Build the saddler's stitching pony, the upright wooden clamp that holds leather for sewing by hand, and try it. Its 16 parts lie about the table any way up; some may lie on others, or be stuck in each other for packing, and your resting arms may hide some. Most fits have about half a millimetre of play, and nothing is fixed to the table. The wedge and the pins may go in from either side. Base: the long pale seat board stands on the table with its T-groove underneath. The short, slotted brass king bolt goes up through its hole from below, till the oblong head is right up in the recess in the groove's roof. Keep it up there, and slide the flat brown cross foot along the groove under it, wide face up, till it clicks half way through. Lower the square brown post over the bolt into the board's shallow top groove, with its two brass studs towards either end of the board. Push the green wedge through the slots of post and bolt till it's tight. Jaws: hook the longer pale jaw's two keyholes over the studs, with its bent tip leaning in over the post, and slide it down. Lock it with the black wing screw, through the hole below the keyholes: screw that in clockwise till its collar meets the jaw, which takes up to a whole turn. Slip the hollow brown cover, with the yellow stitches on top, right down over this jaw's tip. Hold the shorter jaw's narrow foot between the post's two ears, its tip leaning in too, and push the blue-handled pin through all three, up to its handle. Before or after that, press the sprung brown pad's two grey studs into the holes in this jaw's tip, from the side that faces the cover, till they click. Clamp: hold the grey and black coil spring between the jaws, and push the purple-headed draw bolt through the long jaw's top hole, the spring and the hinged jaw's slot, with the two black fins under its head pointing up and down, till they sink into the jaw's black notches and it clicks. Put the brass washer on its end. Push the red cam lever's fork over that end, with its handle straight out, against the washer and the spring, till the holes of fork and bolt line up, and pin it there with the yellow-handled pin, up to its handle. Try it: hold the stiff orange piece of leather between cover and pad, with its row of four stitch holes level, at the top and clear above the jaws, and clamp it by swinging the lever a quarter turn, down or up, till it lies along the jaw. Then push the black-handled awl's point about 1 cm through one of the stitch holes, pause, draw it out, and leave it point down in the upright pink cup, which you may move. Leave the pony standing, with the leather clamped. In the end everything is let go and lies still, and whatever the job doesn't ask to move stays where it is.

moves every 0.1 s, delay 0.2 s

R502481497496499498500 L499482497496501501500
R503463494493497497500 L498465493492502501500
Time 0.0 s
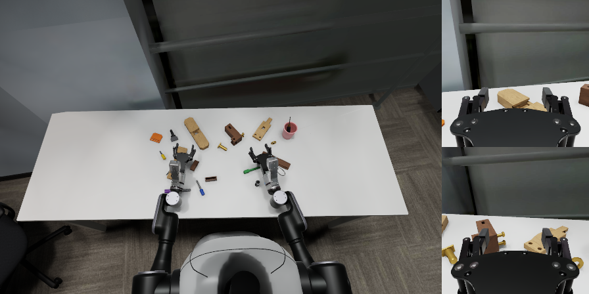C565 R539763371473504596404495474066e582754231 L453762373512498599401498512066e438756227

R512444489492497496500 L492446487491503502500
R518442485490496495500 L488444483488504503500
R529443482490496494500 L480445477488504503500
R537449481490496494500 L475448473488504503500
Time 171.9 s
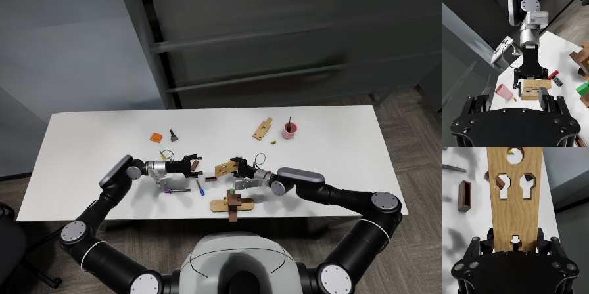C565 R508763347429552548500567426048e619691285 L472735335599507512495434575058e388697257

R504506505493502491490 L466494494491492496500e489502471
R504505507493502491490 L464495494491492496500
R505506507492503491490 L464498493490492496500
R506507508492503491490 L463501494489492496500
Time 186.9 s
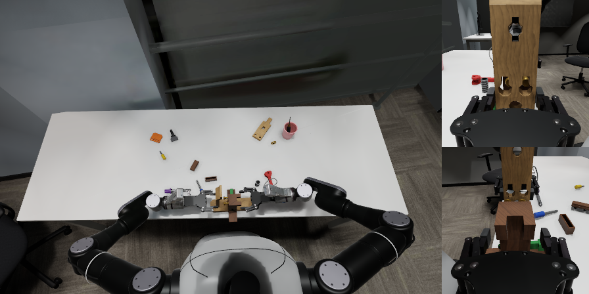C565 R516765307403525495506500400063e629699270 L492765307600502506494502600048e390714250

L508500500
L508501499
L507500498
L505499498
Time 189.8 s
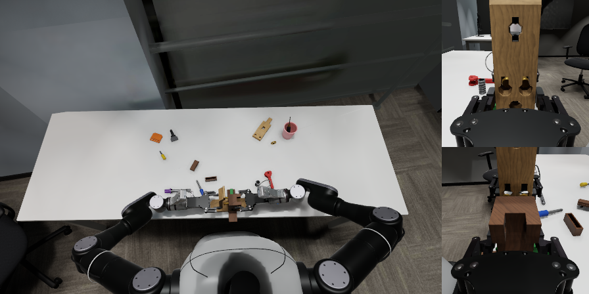C565 R511770307403525494507500400048e625703274 L496765306600501506494501600048e391716251

L503501501
L505501501
L505501500
L505500500
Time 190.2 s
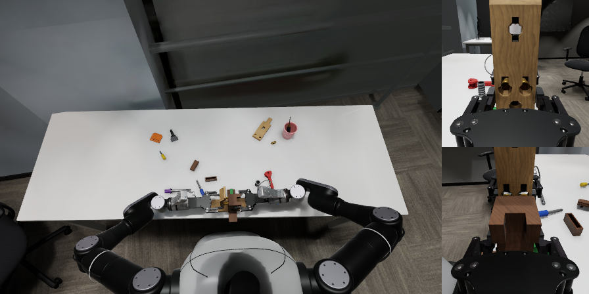C565 R511770307403525494507500400048e625703274 L498765306600500506494501600048e392717251

L505499500
L506499500
L506499500
L506499500
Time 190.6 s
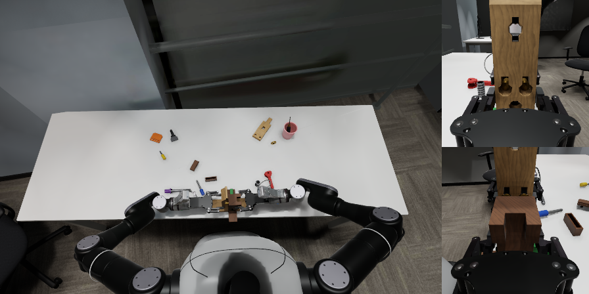C565 R511770307403525494507500400048e625703274 L499765307600501506494501600048e393717252

L505499500
L505499500
L505499500
L506499500
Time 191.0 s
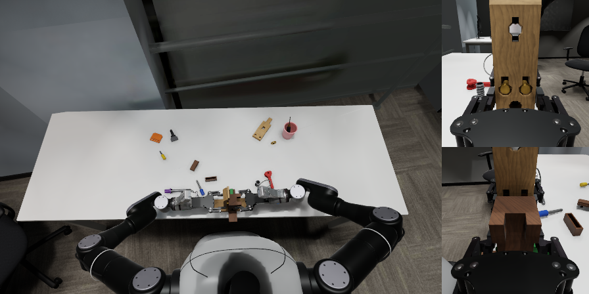C565 R511770307403525494507500400048e625703274 L501765307600500506494501600048e393718253

L506499500
L504499500
L500500500
hold
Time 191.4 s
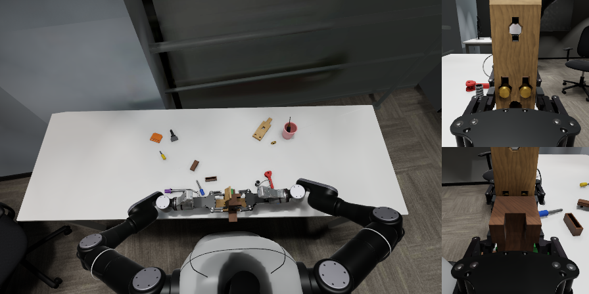C565 R511770307403525494507500400048e625703274 L502765307600500506494501600048e394718253

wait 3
L500501501
L500503501
L500504501
L500505500
L500506499
L500506499
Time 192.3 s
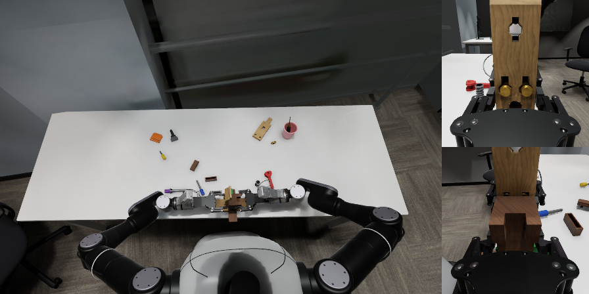C565 R511770307403525494507500400048e625703274 L502765307600500506494501600048e394719253

L500507499
L500507499
L500508500
L500509500
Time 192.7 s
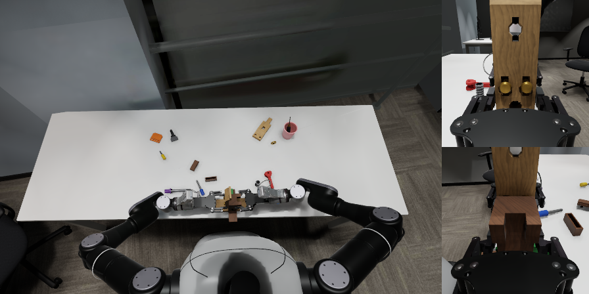C565 R511770307403525494507500400048e625703274 L502767307600499506494500600048e394719254

L500507500
L500505500
L500504500
L500503500
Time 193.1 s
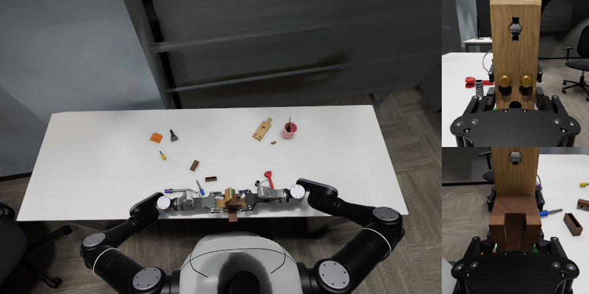C565 R511770307403525494507500400048e625703274 L502768307600500506494501600048e395720254

L500503500
L500503500
L500503500
L500503500
L500503500
L500503500500500501516
L500503500500500501516
L500503500500500501514
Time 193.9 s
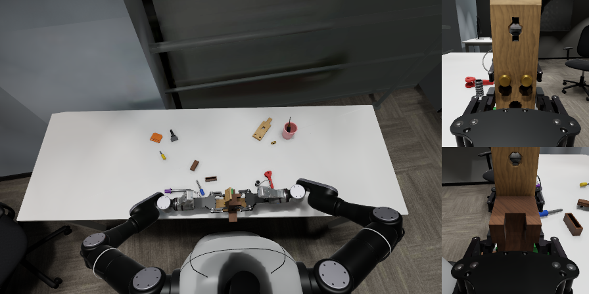C565 R511770307403525494507500400048e625703274 L502769307600500506494501600048e395720254

hold
hold
hold
hold
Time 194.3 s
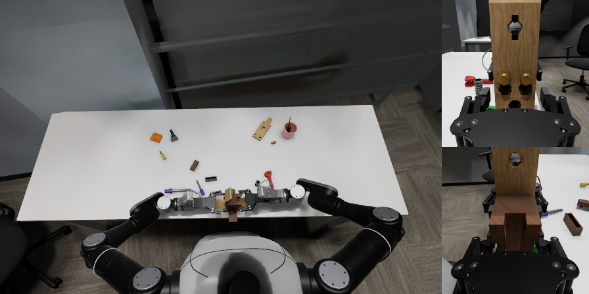C565 R511770307403525494507500400048e625703274 L501769307600501505495501600062e393718252

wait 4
L484490499
L467480498
L468484506495497505500
L478492512490494509500
L486495515489492511490
L487497516489492512491
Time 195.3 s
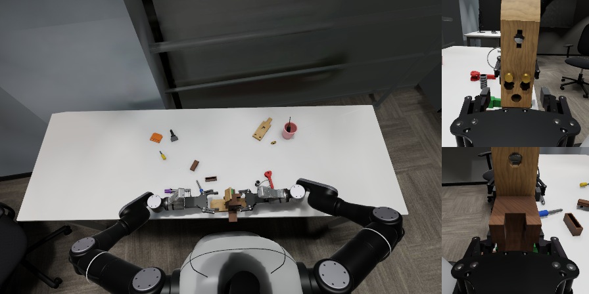C565 R511770307403525494507500400048e625703274 L492765308599508509491509599062e389712249

L487497518489491511493
L486498522489490511500
L484499525489490511500
L484498527489490511500
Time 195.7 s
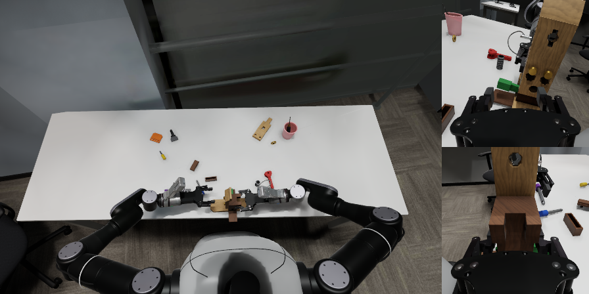C565 R511770307403525494507500400048e625703274 L485767317593530520472526593053e386706246

L482499530490489510500
L482499531490488510500
L480501532491488510500
L481500533492488509500
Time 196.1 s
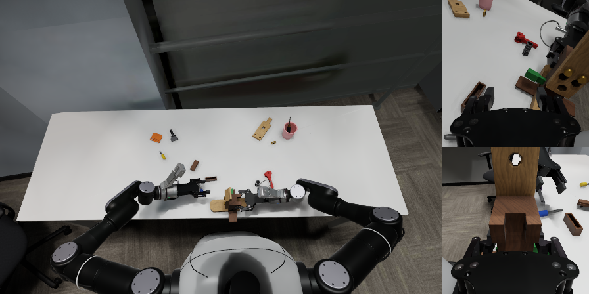C565 R511770307403525494507500400048e625703274 L478768327584546527455534582053e385703247

L488499523495492505500
L489498522495492505500
L484502527493489507500
L488499524496492505500e505506508
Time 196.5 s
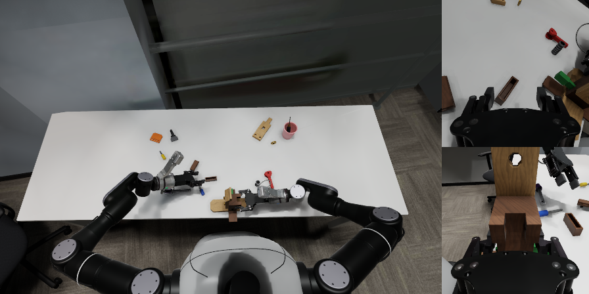C565 R511770307403525494507500400048e625703274 L471770336575558532440538571053e386702249

L488500524495492505500e506507509
L484503528493488507500
L488500524496491505500
L488499524496491505500
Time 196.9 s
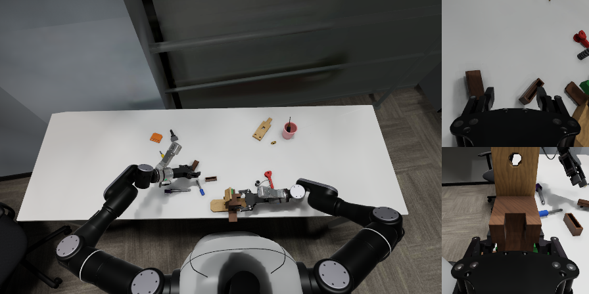C565 R511770307403525494507500400048e625703274 L463771348562569537426537556053e388704254

L483503528494488507500
L488499525497490505500
L489499525497490505500
L484502528495487506500
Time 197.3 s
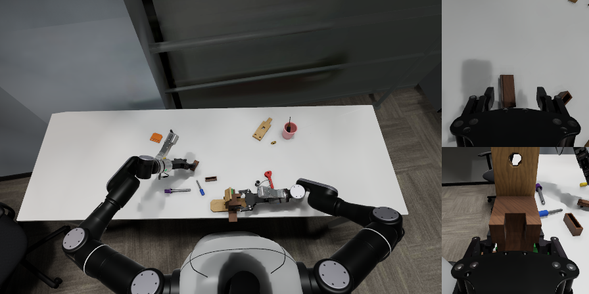C565 R511770307403525494507500400048e625703274 L458772356552576540417534544053e391705259

L489500523497490504500
L489500523497490505500
L484502528496486507500
L491499522498490504500
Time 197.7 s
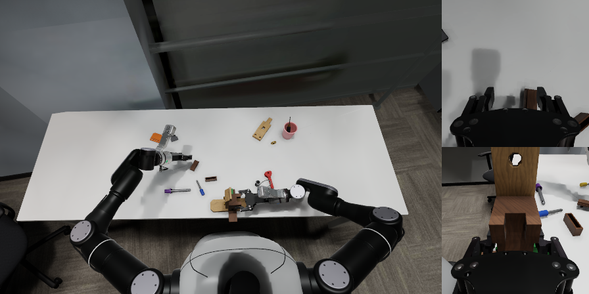C565 R511770307403525494507500400048e625703274 L450774367535584542407527524053e395706266

L492500520498490504500
L485503526497485507500
L486501529498482507500
L487501528498482507500
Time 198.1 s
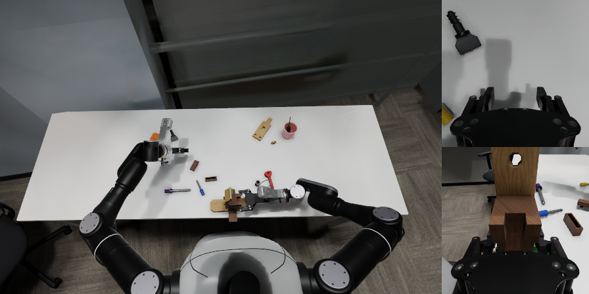C565 R511770307403525494507500400048e625703274 L444775374521588544402520508053e401707273

L488501524498483507500
L491500522500484507500
L497500514500490504500
L498501511500490503500
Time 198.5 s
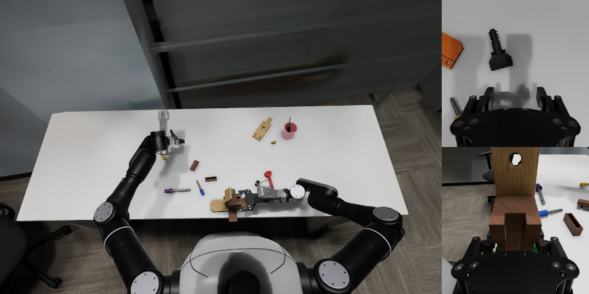C565 R511770307403525494507500400048e625703274 L437776385499590544402508481053e410708281

L494500512501487505500
L497500510501489504500
L500503507500494502500
L499505505500496501500
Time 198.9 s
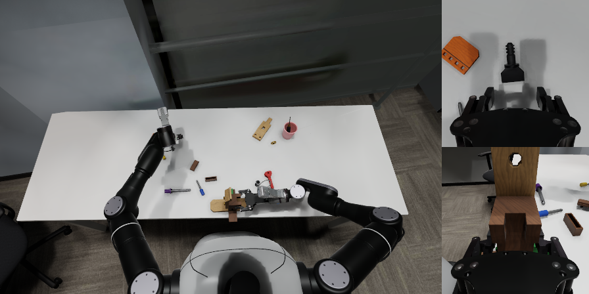C565 R511770307403525494507500400048e625703274 L435777388487589544405502467053e415709285

L498505505501497501500
L498505504501497501500
L498507504500497501500
L499507503500497501500
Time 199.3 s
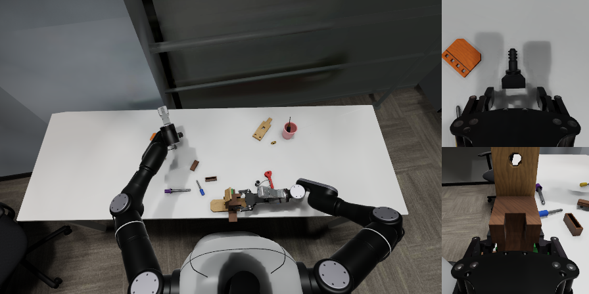C565 R511770307403525494507500400048e625703274 L434779390483589543407501462053e419709287

L500504502
hold
hold
hold
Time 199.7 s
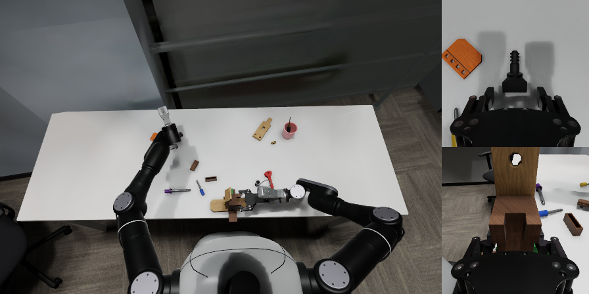C565 R511770307403525494507500400048e625703274 L434780391481588543408500460053e421710288

hold
L500507502499500500500
L499513503
L499512502
L498510501
L499509502
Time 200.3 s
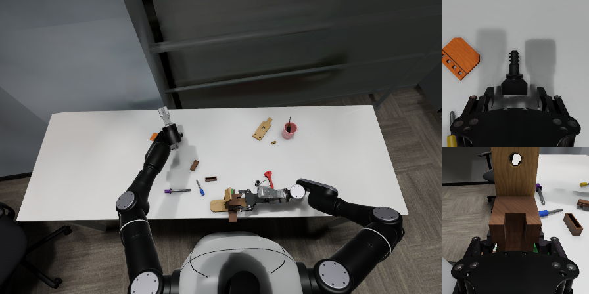C565 R511770307403525494507500400048e625703274 L433784392482589542408500461053e423710289

L499508502
L500505501
L499504501
L499506501
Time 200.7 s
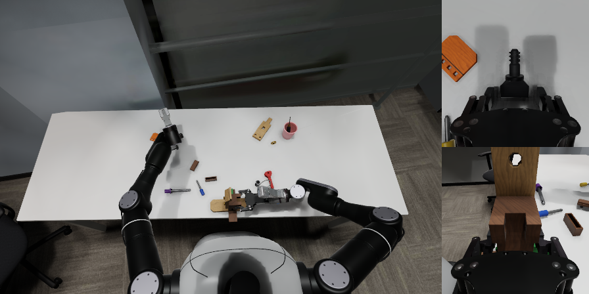C565 R511770307403525494507500400048e625703274 L433786393481589542408500461053e425711289

L499507502
L500505501
L500502500499500500460
L500501500499500500460
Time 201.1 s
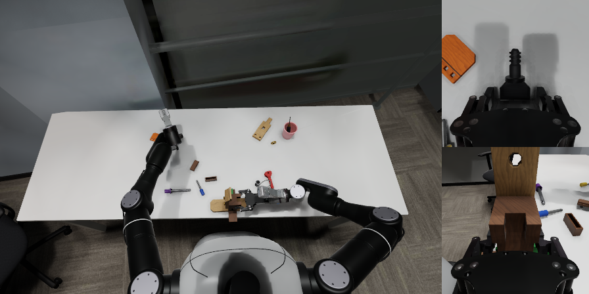C565 R511770307403525494507500400048e625703274 L433788393481589542408500460047e426711290

L500500500500500500460
L500499500500500500463
L500499500500500500463
L500500500500500500463
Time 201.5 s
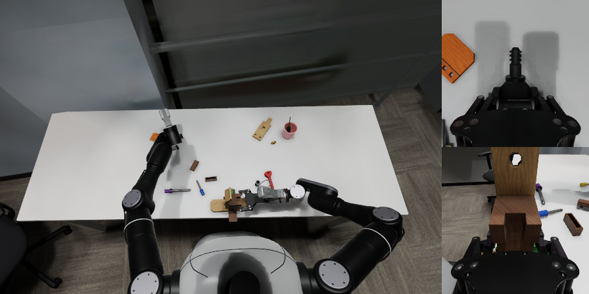C565 R511770307403525494507500400048e625703274 L433789393481589542408499461037e427711290

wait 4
L501484498
L502467495499501500490
L505472493498509497490
L507487490496516496490
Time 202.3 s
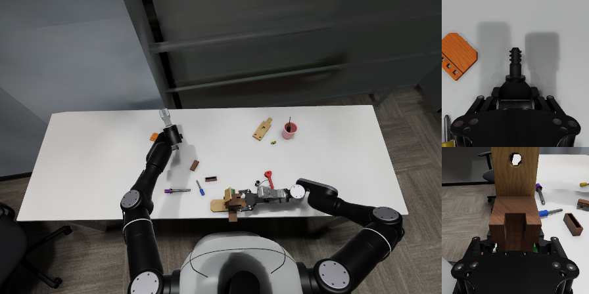C565 R511770307403525494507500400048e625703274 L434782391483590541407499463037e423709289

L506497483494518497490
L509496481494519497490
L511496477495518497490
L511496474495518497490
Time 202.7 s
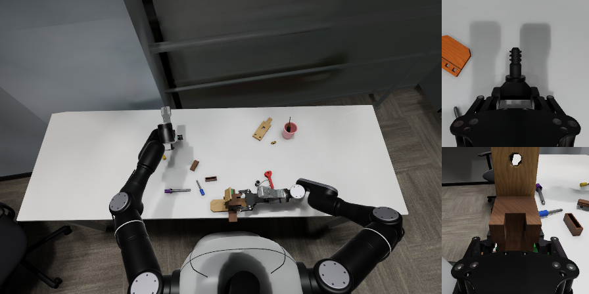C565 R511770307403525494507500400048e625703274 L438780386497593536401502485037e417707286

L514497470494519497490
L515496468494518497490
L516496468495517497490
L515496468495517497490e484483492
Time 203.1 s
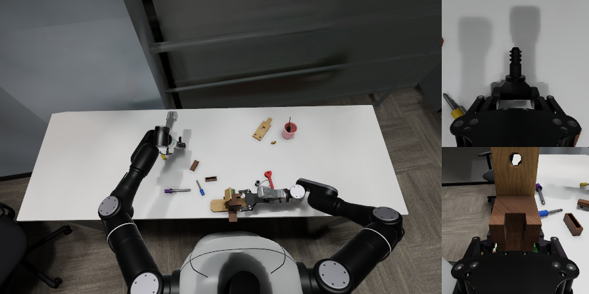C565 R511770307403525494507500400048e625703274 L445778372512596526401508514037e409703282

L510498478497512498490e488481496
L507497478497511499490
L513496471496513498490
L512497475497512498490
